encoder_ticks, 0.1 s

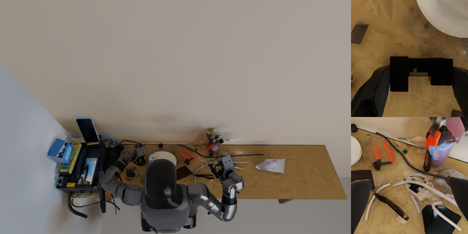R joints 16 -39 -71 -49 15 77 83, 165 -276 183, 75 33 -56, 36 -93 -7, 82. L joints -41 57 -41 5 -13 37 -55, 275 155 13, 12 -40 -91, -95 -31 1, 60. Camera -189 -39 1224, 53 -2 -84, -6 -100 -1
2227,1602,1241,1487,2220,2924,2995,82,1585,2701,1581,2100,1902,2464,1422,60

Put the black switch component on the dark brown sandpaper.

2227,1602,1241,1487,2220,2924,2995,82,1578,2720,1591,2065,1893,2493,1410,46
